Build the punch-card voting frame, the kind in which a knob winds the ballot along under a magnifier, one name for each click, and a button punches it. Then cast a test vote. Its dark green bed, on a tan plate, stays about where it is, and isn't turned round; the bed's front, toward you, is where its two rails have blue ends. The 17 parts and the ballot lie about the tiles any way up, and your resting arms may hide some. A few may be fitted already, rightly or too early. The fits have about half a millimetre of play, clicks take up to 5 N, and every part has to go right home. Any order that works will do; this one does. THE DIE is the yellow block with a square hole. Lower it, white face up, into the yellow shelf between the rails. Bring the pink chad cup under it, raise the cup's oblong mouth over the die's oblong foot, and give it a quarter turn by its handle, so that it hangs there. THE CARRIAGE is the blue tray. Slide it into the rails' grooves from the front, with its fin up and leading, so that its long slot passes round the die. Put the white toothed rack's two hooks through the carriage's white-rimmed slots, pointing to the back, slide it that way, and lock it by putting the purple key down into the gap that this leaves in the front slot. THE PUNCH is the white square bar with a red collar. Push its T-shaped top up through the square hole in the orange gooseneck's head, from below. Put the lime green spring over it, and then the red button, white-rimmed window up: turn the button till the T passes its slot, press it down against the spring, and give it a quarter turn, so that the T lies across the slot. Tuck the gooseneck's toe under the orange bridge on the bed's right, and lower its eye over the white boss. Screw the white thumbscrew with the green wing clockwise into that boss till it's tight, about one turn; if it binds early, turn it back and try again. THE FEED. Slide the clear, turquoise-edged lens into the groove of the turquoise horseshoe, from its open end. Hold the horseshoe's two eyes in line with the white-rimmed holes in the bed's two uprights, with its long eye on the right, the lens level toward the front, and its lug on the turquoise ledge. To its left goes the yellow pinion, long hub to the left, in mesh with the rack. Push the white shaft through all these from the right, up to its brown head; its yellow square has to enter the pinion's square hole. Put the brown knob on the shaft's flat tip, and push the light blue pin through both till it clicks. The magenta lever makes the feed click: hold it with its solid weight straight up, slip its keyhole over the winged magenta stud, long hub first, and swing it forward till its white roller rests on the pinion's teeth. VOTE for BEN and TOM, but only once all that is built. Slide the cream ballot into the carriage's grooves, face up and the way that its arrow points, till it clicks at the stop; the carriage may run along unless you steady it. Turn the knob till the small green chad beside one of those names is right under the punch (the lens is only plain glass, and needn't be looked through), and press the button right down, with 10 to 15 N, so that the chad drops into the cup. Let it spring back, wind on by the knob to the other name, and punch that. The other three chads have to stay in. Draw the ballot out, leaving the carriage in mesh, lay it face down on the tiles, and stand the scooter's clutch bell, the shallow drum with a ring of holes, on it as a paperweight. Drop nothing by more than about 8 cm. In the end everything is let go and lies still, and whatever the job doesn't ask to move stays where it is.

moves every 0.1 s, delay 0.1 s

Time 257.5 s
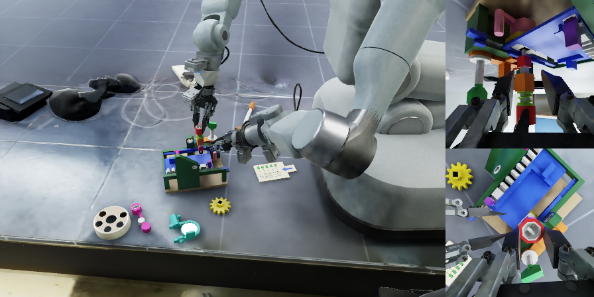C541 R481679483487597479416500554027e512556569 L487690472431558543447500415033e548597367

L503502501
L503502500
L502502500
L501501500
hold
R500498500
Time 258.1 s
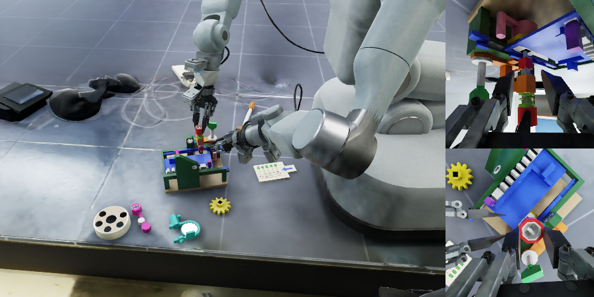C541 R481679483487597479416500554027e511555568 L487690472431558543447500415033e548597367

R500496500
R500494500e492482493
R501493499e489476491
R500492500
R500492499
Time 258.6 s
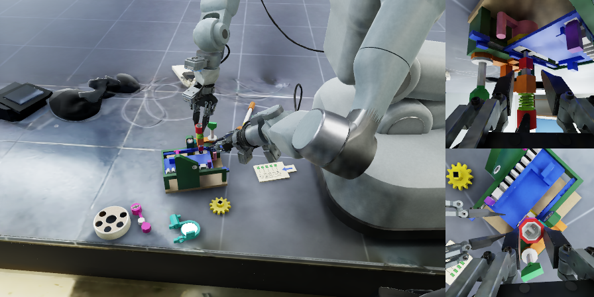C541 R482678483487597479416500554027e509550566 L487690472431558543447500415033e548597367

R500494499e495487495
R500496499e495488495
R499496499
R499496499
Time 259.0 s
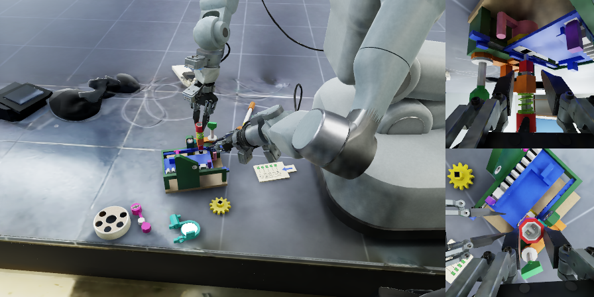C541 R482677483487597479416500554027e508547565 L487690472431558543447500415033e548597367

R499497499
R499497499
R499498499
hold
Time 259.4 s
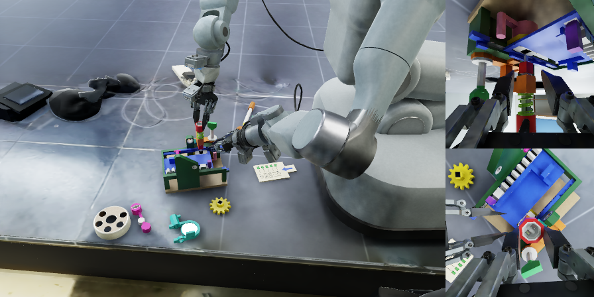C541 R482676483487597479416500554027e508547565 L487690472431558543447500415033e548597367

hold
R500500499500500500514
R500500499500500500509
R501500499500500500507
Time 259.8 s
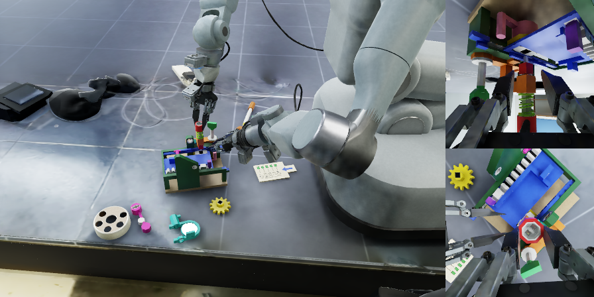C541 R481676483487597479416500554035e508547565 L487690472431558543447500415033e548597367

hold
R502500499
R502500499
R502495500
R503491501
R502479504e497471499
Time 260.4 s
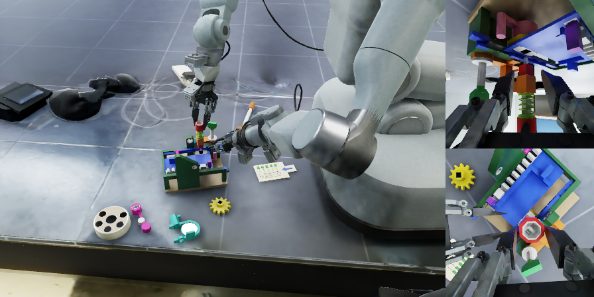C541 R482675483487597479416500554035e508544565 L487690472431558543447500415033e548597367

R504469505e498460499
R500478503
R501494501
R502501501
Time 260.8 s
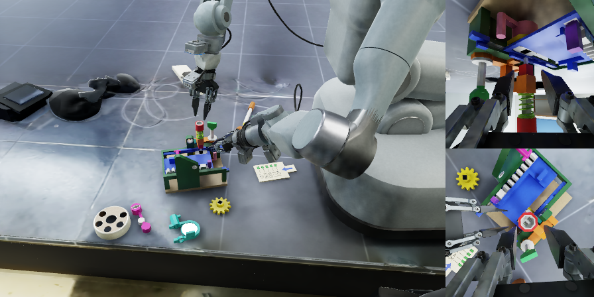C541 R482667485487597479416500554035e508536566 L487690472431558543447500415033e548597367

hold
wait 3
L505495496500499498500
L510490491499498496500
L510486488498494492500
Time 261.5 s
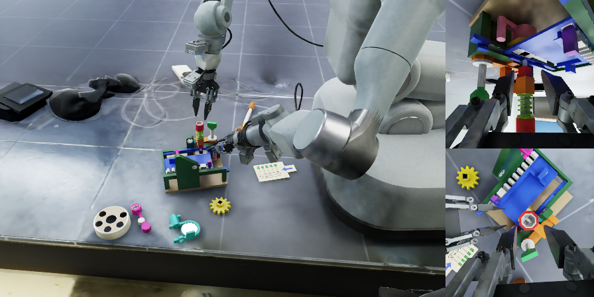C541 R483667485487597479416500554035e508536566 L490689468434563540450501414033e549595365

L509484487498490488500
L506483485498490487500
L504486483498490487500
L501490479498490488500
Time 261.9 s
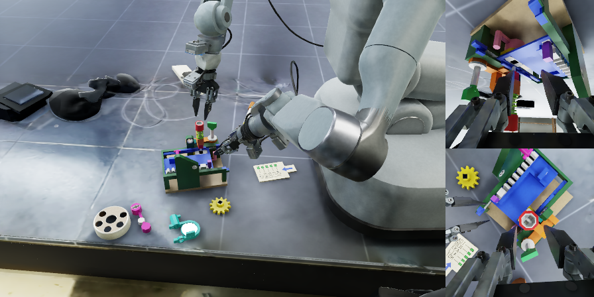C541 R483667485487597479416500554035e508536566 L494686461442576528463506407033e550592361

L501493477498490488500
L499497473497489487500
L498499473497489487500
L496503472497490488505
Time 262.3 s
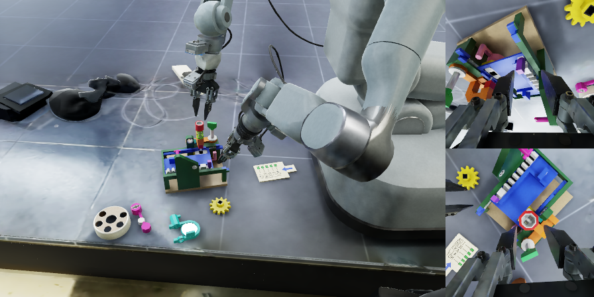C541 R483667485487597479416500554035e508536566 L497686449458589516481508402033e550589359

L496507471497490487505
L495512470496489487506
L494513471496489488500e499503503
L496517476496489487500e497507507
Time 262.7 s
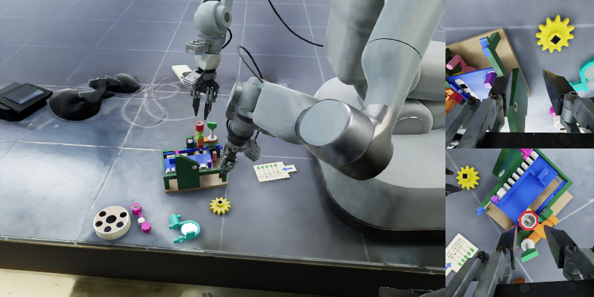C541 R483667485487597479416500554035e508536566 L498691438476597506497506400039e548589359

L496519480496489487500
L495512488498494493500
L494510490498494495500
L499512492498494492500
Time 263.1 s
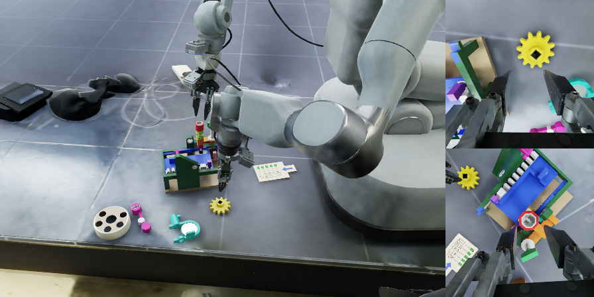C541 R483667485487597479416500554035e508536566 L498697434489599502508503400039e546591362

L496512493497494493500
L495509493498495495500
L497507497499497497500
L496506497
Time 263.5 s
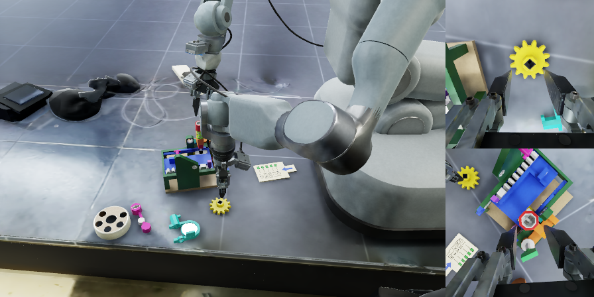C541 R483667485487597479416500554035e508536566 L497700432496600499514500401039e545592365

L498506500
L499507499500499499500
L500508499
L500507499499499498500
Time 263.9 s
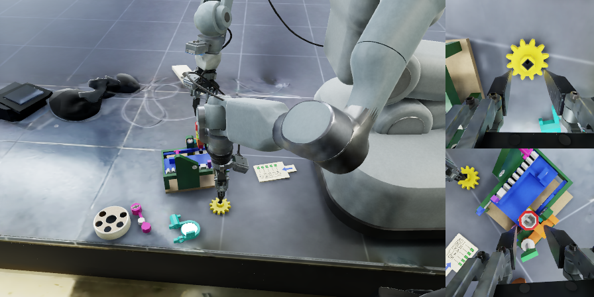C541 R483667485487597479416500554035e508536566 L497703432497600499515499401039e544593367

L500504499
hold
hold
hold
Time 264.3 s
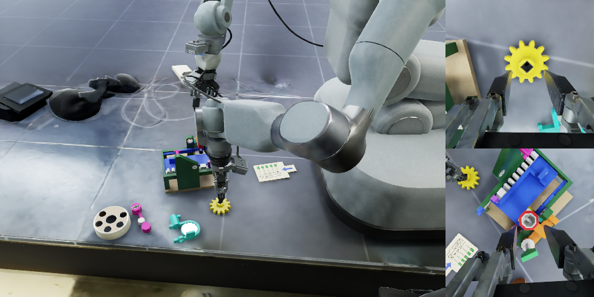C541 R483667485487597479416500554035e508536566 L497704431499600498516498401039e543594368

hold
L500505500
L500511501
L501509500
L501508499
L500508500
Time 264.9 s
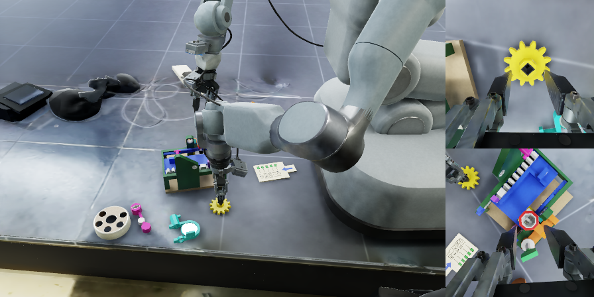C541 R483667485487597479416500554035e508536566 L496707432498600498516498401039e543595369

L501509500
L501509500
L501508499
L502507500
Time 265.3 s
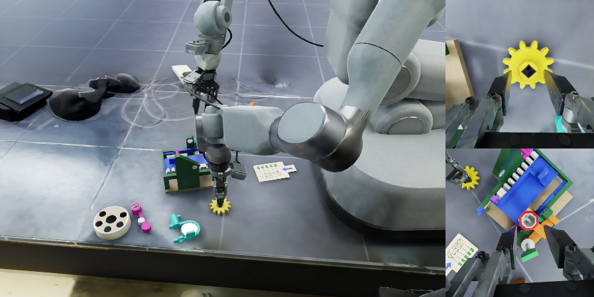C541 R483667485487597479416500554035e508536566 L496710432498600498516498401039e543596370

L501507500
L501504500500501500461e496498502
L501502499500501500461e496497500
L500500500500500500474
